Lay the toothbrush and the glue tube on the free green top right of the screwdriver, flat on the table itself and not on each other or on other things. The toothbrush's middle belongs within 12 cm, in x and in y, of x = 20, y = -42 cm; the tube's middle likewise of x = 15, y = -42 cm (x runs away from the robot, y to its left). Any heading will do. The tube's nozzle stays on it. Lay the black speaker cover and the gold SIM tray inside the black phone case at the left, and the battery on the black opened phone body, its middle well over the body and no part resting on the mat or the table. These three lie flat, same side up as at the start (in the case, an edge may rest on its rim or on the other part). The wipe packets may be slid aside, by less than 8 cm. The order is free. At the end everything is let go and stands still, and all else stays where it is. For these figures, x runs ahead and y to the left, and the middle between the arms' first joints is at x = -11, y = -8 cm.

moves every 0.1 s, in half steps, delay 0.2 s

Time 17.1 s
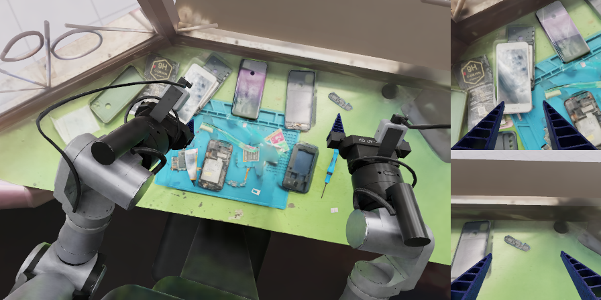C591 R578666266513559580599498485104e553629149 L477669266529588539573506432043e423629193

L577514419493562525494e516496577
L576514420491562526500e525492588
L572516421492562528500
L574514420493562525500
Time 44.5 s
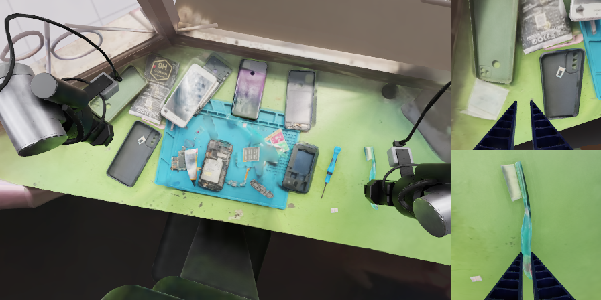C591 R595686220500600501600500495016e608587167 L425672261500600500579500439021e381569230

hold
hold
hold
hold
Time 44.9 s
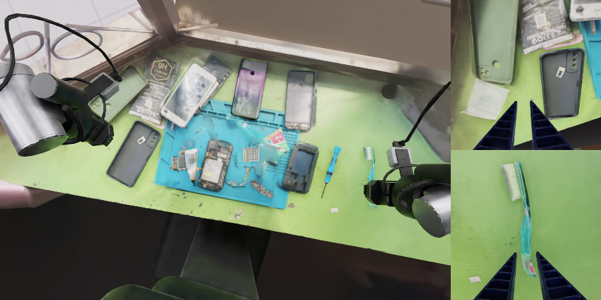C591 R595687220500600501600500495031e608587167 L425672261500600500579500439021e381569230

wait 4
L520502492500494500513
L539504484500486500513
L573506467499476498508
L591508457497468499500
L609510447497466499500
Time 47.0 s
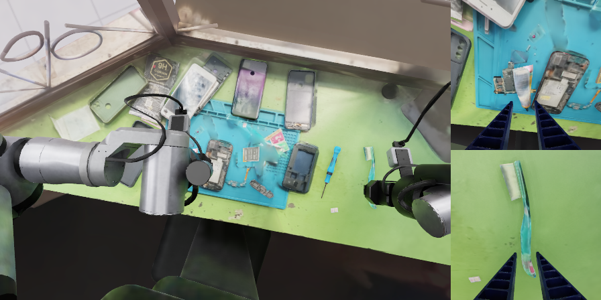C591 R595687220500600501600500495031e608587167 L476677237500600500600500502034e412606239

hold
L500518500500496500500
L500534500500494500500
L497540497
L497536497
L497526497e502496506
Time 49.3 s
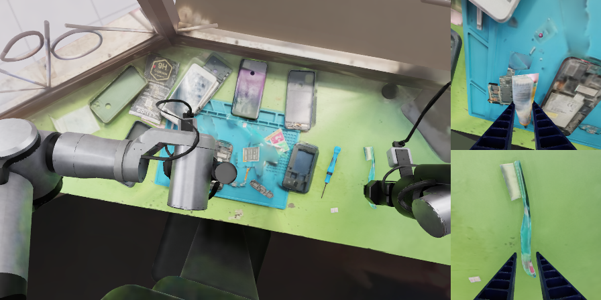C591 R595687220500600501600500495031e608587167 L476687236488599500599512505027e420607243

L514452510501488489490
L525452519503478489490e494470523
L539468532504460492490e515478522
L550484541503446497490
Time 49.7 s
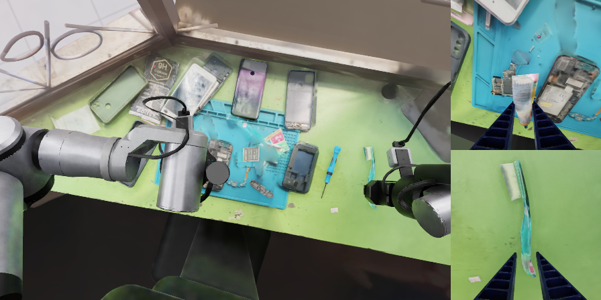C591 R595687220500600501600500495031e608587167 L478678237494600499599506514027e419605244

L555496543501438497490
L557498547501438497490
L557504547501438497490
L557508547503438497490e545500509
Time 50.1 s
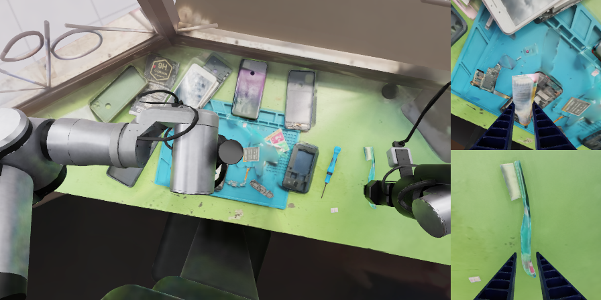C591 R595687220500600501600500495031e608587167 L489677246497600499584503554027e425604246

L554514544503438497490e542498508
L551518543501440497490
L540518534499450498490
L532516528502460499490
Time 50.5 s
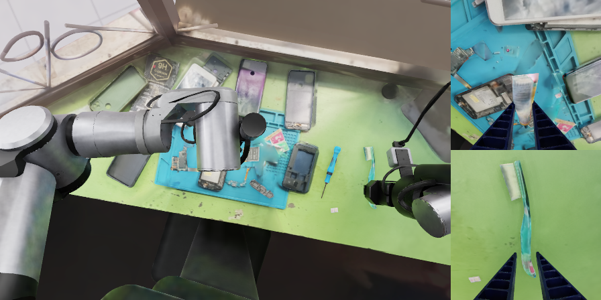C591 R595687220500600501600500495031e608587167 L498679254499600500557501582027e432605247

L519510513502480499490
L508502504
hold
hold
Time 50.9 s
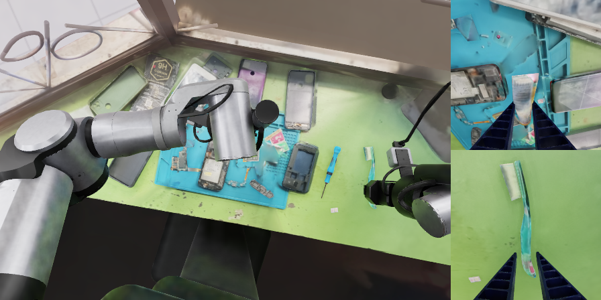C591 R595687220500600501600500495031e608587167 L504682258500600500537500593027e438607245

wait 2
L502510499
L502522499
L499522498
L497518497
L499512498
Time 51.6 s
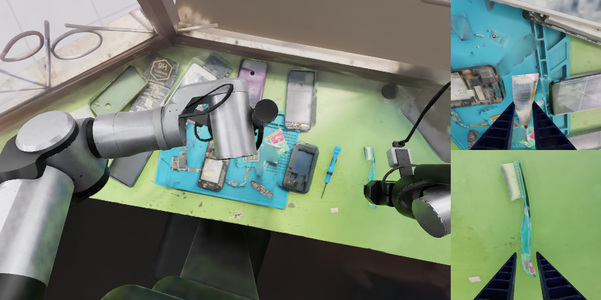C591 R595687220500600501600500495031e608587167 L504684258500600500536500593027e438608245

L501512496
L501508497500500500514
L499504496500500500512
L499502498500500500508
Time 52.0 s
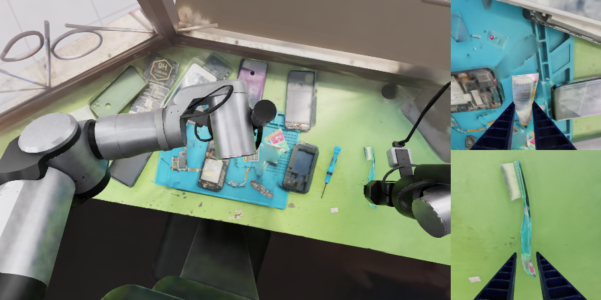C591 R595687220500600501600500495031e608587167 L504686258500600500536499593029e438608245

hold
hold
hold
hold
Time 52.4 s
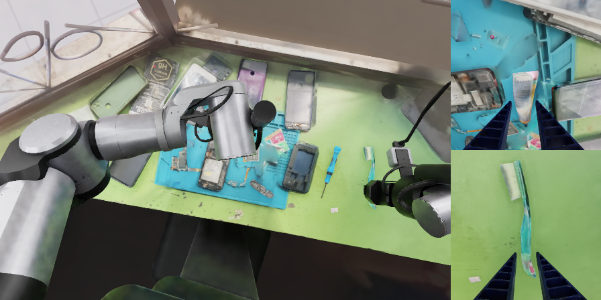C591 R595687220500600501600500495031e608587167 L504687258500600501536499593038e438608245

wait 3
L501478497
L503454495
L523446459500510500495
L541454422500518500495
L554474391499522498500
L555492387499522498500e554504492
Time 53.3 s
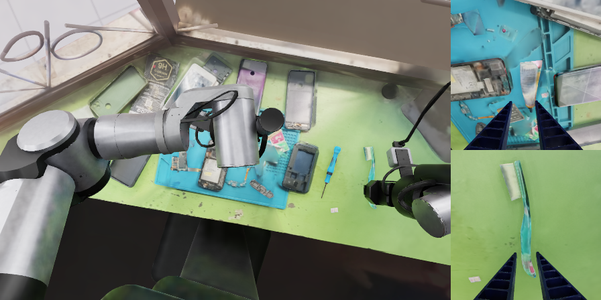C591 R595687220500600501600500495031e608587167 L507678250499600500541500591034e441608245

L552506385500522500500e560500490
L548510397502522499500
L535512424500518500500
L524512450500512500500
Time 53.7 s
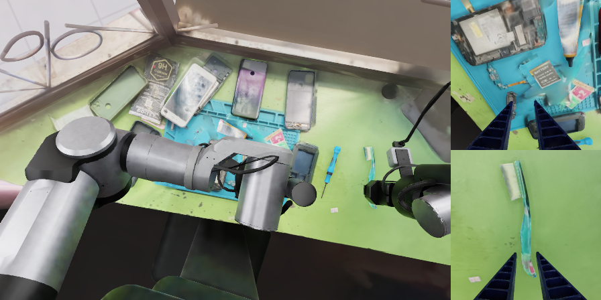C591 R595687220500600501600500495031e608587167 L518678227500600500554500584033e451609242

L511506482e519486507
L502500493e509484514
L498498507
hold
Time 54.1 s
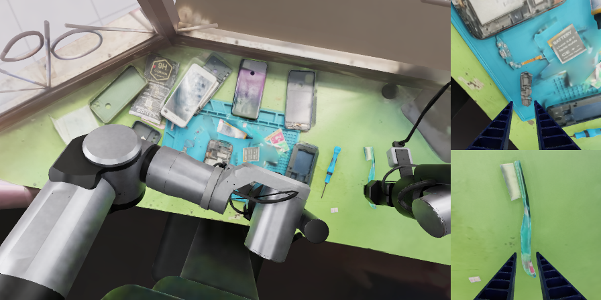C591 R595687220500600501600500495031e608587167 L521680221500600500558500581033e457609241

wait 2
L503518501
L504536499
L499538498
L499528498e505496503
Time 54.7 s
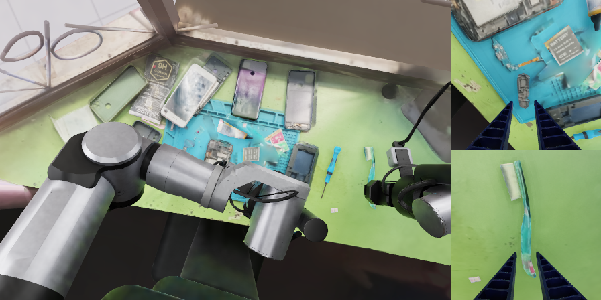C591 R595687220500600501600500495031e608587167 L522683221501600500558499581033e457609241

L500520500e506492506
L499514503
L497508503
hold
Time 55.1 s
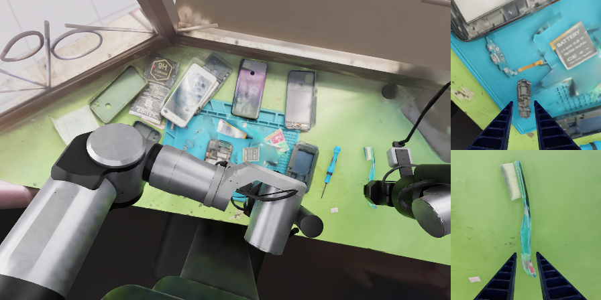C591 R595687220500600501600500495031e608587167 L522687221500600500558500581033e457609241

hold
hold
L498500501500500500476
L498500501500500500476
L500500500500500500486
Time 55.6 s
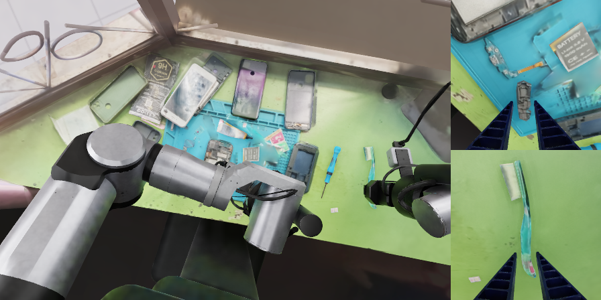C591 R595687220500600501600500495031e608587167 L522688221500600500558500581024e457609241

L499500498500500500491
L499500498500500500491
L500500500500500500491
L498480501
L497458499
L469442510500516500490
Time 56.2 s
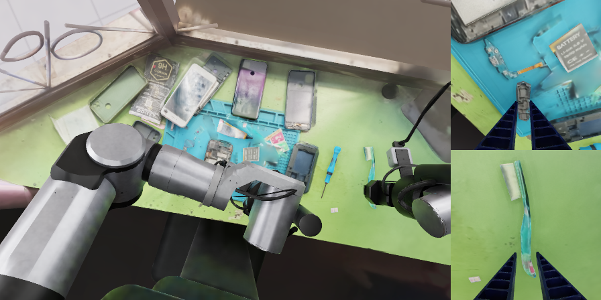C591 R595687220500600501600500495031e608587167 L521687221500600500558500581019e456608242

L438440517500534500490
L404464528502548499490
L390486524501556497490
L376500524500556500490
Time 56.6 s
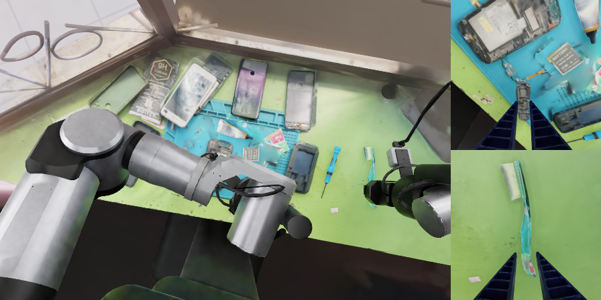C591 R595687220500600501600500495031e608587167 L509677224500600500574500567019e446603248

L377498522498558501490
L377498524500558500490
L379498523499556498490
L377498522500556500490
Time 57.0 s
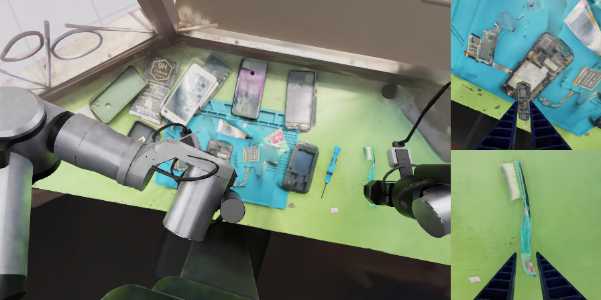C591 R595687220500600501600500495031e608587167 L483677230500600501595500530019e423593252

L376498524500556500490e387440468
L377500524500556500490e394440456
L378504525500554500490
L390514522500552500490
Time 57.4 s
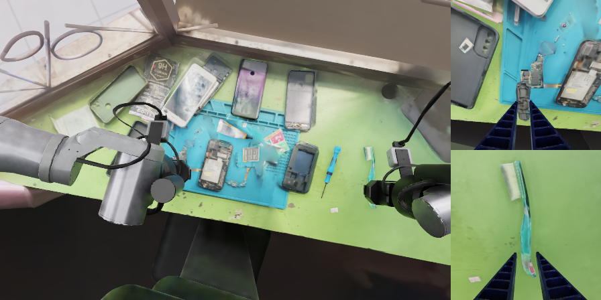C591 R595687220500600501600500495031e608587167 L458677236500600500599500487019e401580247

L399526519501548502490
L427526514501534502490
L451522511498520501490
L481510506500510500490
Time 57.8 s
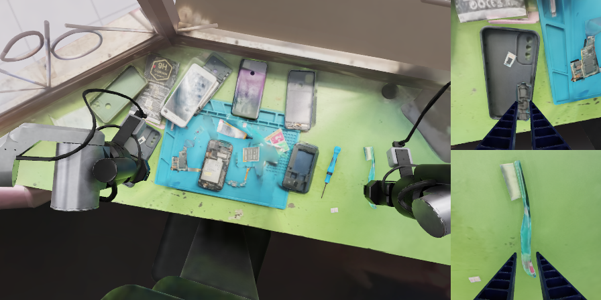C591 R595687220500600501600500495031e608587167 L438681239500600500589500455019e389570240

L492502502
hold
hold
hold
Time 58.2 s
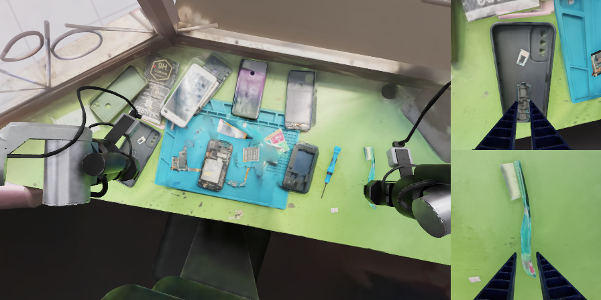C591 R595687220500600501600500495031e608587167 L435682240500600500587500451019e388569239

hold
L500512500
L501524502
L500522500
L500514500
L500512500
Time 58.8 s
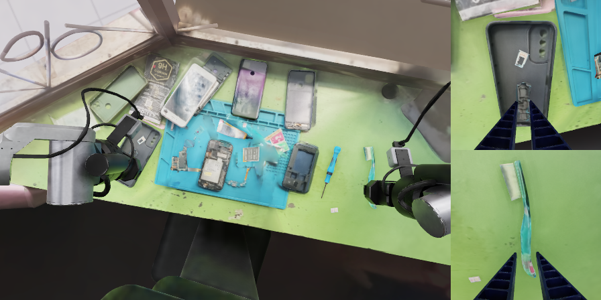C591 R595687220500600501600500495031e608587167 L436685240500600500587500450019e388571239

L500510500
L501506502
hold
hold
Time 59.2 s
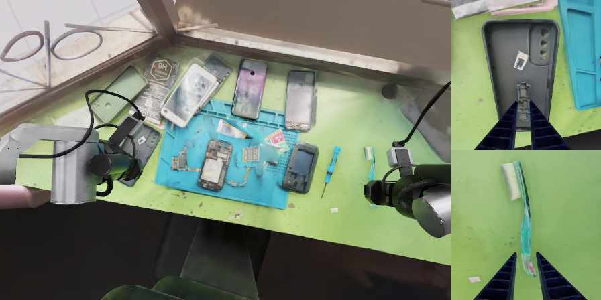C591 R595687220500600501600500495031e608587167 L436687240500600500587500451019e389573240

hold
L501500502499500498514
L500500500499500498510
L500500500500500500507
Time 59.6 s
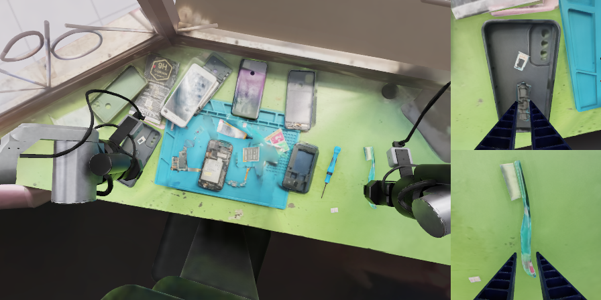C591 R595687220500600501600500495031e608587167 L435687240500600500587500451021e389573240

hold
hold
hold
L502476499
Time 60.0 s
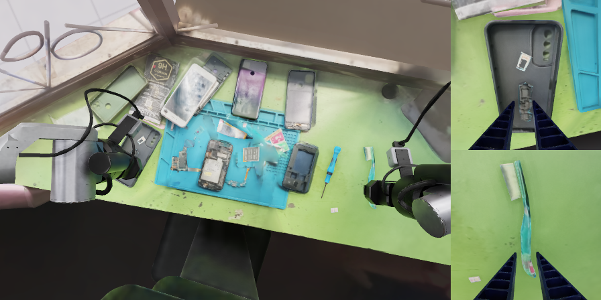C591 R595687220500600501600500495031e608587167 L435688241500600501587501451028e388571239

L502452499
L474434518
L453428531
L449448537
L460472531
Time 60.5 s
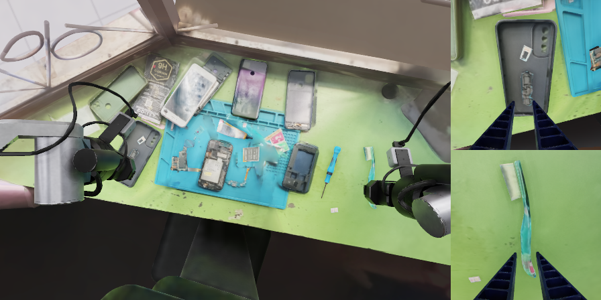C591 R595687220500600501600500495031e608587167 L430676242500600499587500451028e385563237

L476490516
L490496509
hold
hold
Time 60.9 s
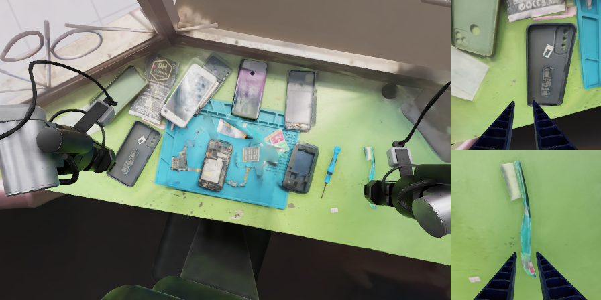C591 R595687220500600501600500495031e608587167 L425673246500600500587500451028e383556233

R496476501
R494454502
R455446518500496500523
R415454531500496500523
R381474541503492501514
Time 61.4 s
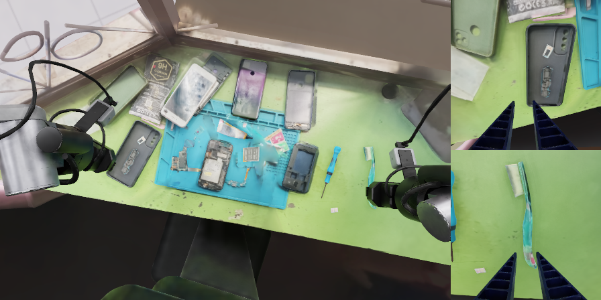C591 R593681220500600499600500495036e608586168 L426673246500600500587500451028e383556233

R374492539503492501500
R368498539501492502500
R370498540500492500500e438556576
R370498540500492500500e428550579
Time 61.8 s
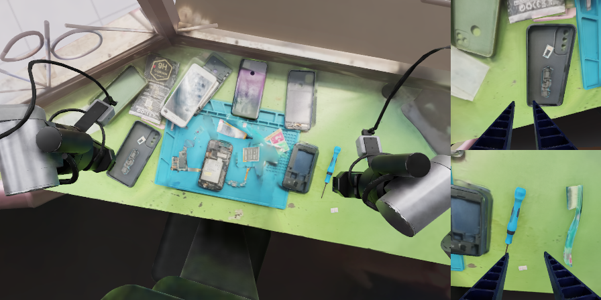C591 R567677228500600500600500498054e601593181 L426673246500600500587500451028e383556233

R372500540500494500500
R376500541500494500500
R374502539500494500500
R384508536500494500500
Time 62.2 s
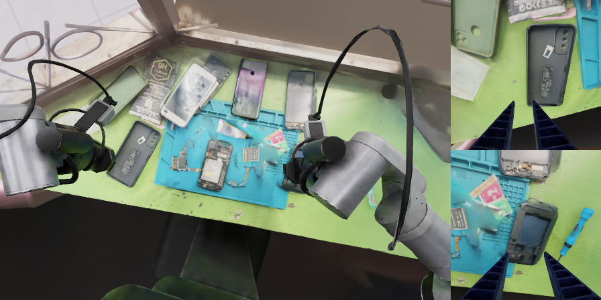C591 R540677236499600500600501503054e586601196 L426673246500600500587500451028e383556233

R393514533e413496565
R426514525499498498500e438488549
R452512519
R480508508
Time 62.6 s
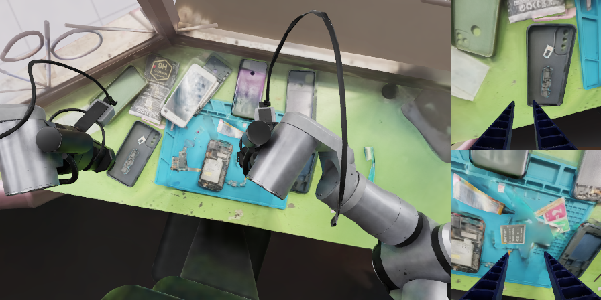C591 R518679243499600501600501507054e571603207 L426673246500600500587500451028e383556233

R494502502
hold
hold
hold
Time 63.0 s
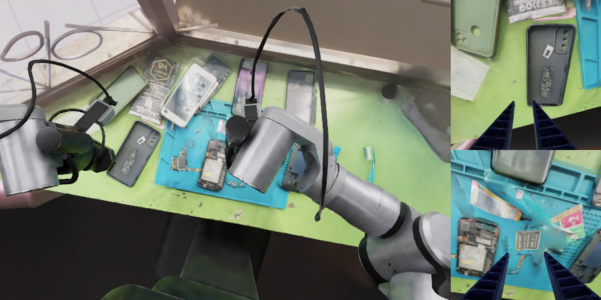C591 R515680243500600500600500506054e566603210 L426673246500600500587500451028e383556233

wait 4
R503518503
R504536505
R503538501
R497528499
R497518499
R497514497
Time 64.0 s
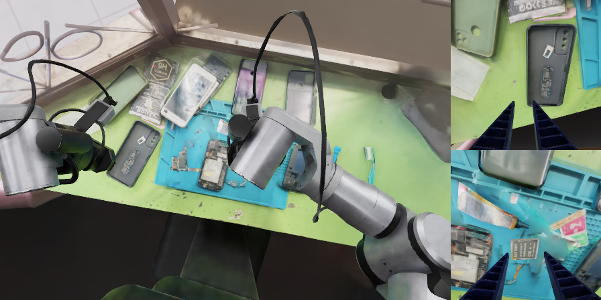C591 R516686244500600500600500506054e565604209 L426673246500600500587500451028e383556233

R497508499e500494506
R497504499e502492506
hold
hold
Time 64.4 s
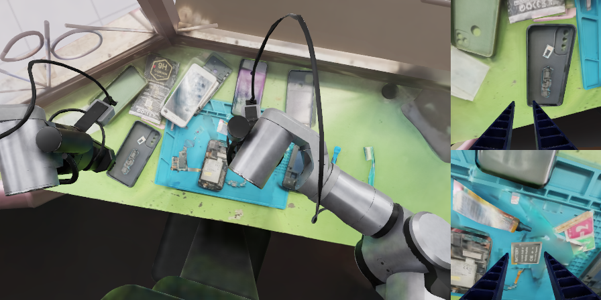C591 R516687244500600500600500507054e565604209 L426673246500600500587500451028e383556233

hold
hold
R500500500500502500478
R500500500500502500478
R498500501500500500487
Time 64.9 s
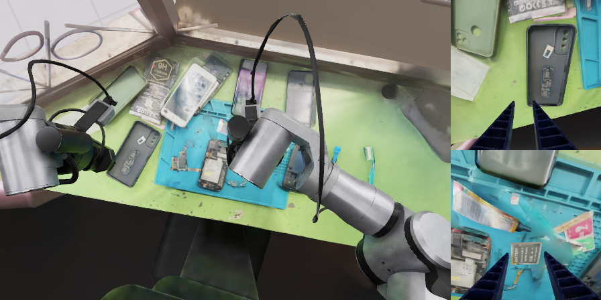C591 R516687244500600500600500506046e565604210 L426673246500600500587500451028e383556233

R500500500500500500491
R500500500500500500491
R498500501500500500491
R497478499
R497456499
R457444490503514501490
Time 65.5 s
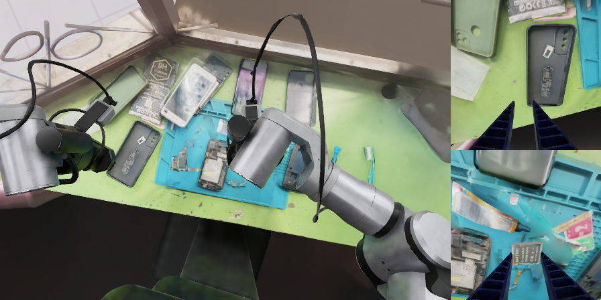C591 R516687244500600500600500506042e564604210 L426673246500600500587500451028e383556233

R422446478503528501490
R396474468501532502490
R396502468501534502490e434500518
R423516469500526500490e451494517
